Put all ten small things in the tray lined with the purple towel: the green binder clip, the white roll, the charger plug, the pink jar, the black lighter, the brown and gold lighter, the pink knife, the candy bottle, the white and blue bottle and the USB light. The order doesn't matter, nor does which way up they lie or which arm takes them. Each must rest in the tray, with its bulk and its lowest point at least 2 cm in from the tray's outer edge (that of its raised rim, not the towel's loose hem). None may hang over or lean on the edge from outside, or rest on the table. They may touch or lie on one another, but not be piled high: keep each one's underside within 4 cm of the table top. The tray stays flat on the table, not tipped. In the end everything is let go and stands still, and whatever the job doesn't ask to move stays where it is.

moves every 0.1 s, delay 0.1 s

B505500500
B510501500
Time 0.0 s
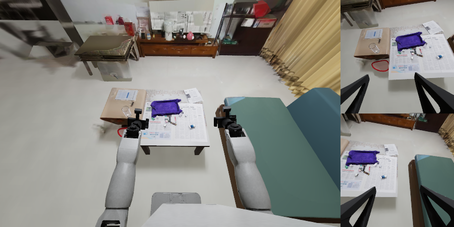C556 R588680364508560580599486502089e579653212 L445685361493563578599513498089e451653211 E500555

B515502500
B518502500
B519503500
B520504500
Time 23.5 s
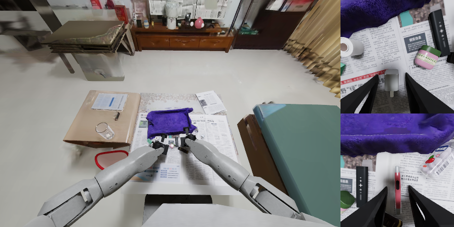C556 R532725334496594534599500510027e599642234 L488724320509594532596501472038e413633230 E500555

R502500500500500500473 L499500501500500500462
R503500500500500500490 L498500502500500500476
R506491502500500500490 L495491504500500500476e490493508
R508482504500500500490e514496504 L492483505500499500476e485489510
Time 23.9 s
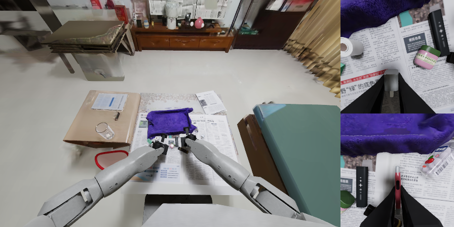C556 R533724334496594534599500511010e600642234 L488723320510594532596500471025e411632231 E500555

R504468512e512495510 L492469521501501501490
R502458521 L496461534501503501490
R492460538 L504468551501506500490
R480468549501499501490 L511477562501509499490
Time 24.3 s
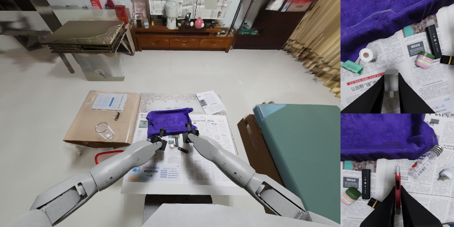C556 R535712340497594533599499510010e601640240 L486712329511595531594500467025e409628239 E500555

R475481555 L512488568501510500490e517482561
R475489557e471484551 L512493570501511500490e521478564
R479496557e472479553 L510496578501512500490e527474569
R481499560501499501490 L506496589502513501490e536470574
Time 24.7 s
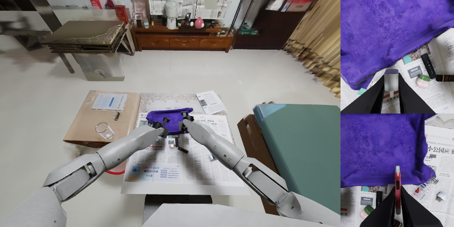C556 R526708359496594533599500512010e590635256 L490711348515595529590499456025e415623256 E500555

R486512555e464476548 L508503587502513501490e543471572
R487522546e460477541 L510510583502514501490e552472568
R488525525 L508518565502512501490e551480554
R492524510 L506522547502508501490e546488538
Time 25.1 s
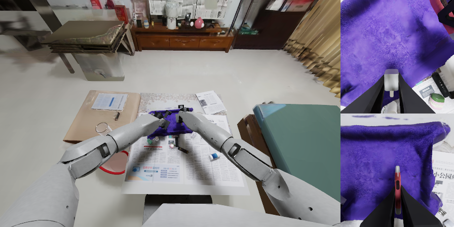C556 R522715377496594534599500511010e579628270 L492716367519595526583499444025e425617271 E500555

R497521501 L502516530502504501490e532495522
R505515501 L501509514
R505508503 L501507503
R503504503 L495507501
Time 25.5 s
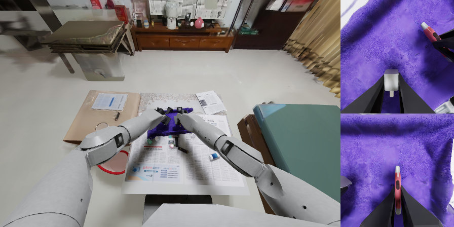C556 R523722376496594533599500512010e574626272 L494720375520594527581500441025e435615279 E500555

R500501503 L497504501
R498500502
R497499501
R498499501
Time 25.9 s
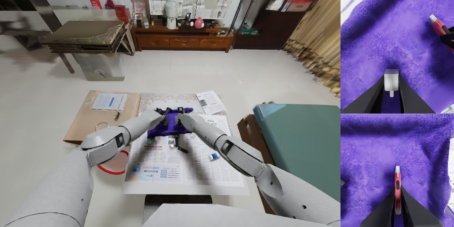C556 R523722377496594533599500512010e574626273 L492721376519594528581500442025e436615279 E500555

hold
hold
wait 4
R501501501500499500514 L499500500500500500540
R503500501500499500514 L497499501500500500540
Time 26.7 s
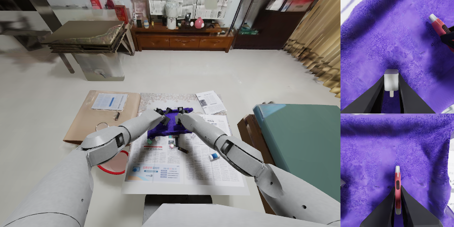C556 R523722377496594534599500512011e574626273 L492721376519594528581501442030e435615279 E500555

R505494501500500500512 L495494502500500500540
R507489501 L493488502500500500519
R510480488499497499500 L486477493500500501505
R511474475499494499500 L479468484
